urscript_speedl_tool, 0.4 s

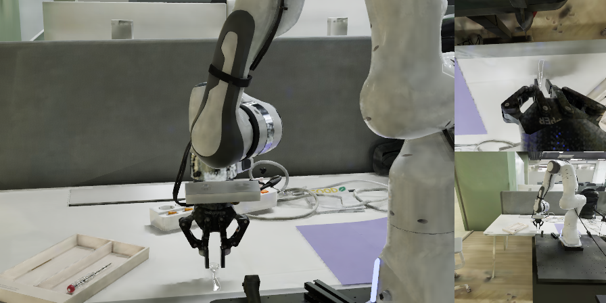R -24 546 1292, 1 100 -2, -99 1 -10, 26. Camera 582, 0 25 97, 100 0 0

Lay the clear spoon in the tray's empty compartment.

speedl(in_tool([-0.001, -0.001, 0.020, -0.01, 0.00, 0.00]), a=5)
rq_move(180)
